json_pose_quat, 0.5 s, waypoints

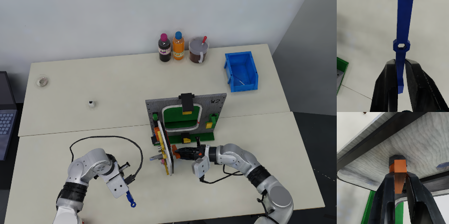R 327 -14 187, 20 93 -30, 60 13 79, 11. L 274 188 160, -5 -18 -98, -47 87 -14, 10. Camera 79 22 1017, 44 -2 -90, -8 -100 -2
{"right": {"position": [0.327, -0.014, 0.187], "rotation": [0.114, -0.314, -0.742, -0.581], "gripper": 0.011}, "left": {"position": [0.274, 0.188, 0.160], "rotation": [0.046, 0.239, -0.967, 0.081], "gripper": 0.010}}

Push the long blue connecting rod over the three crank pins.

{"right": {"gripper": 0.000}, "left": {"position": [0.248, 0.167, 0.192], "rotation": [0.147, 0.273, -0.894, 0.323], "gripper": 0.000}}
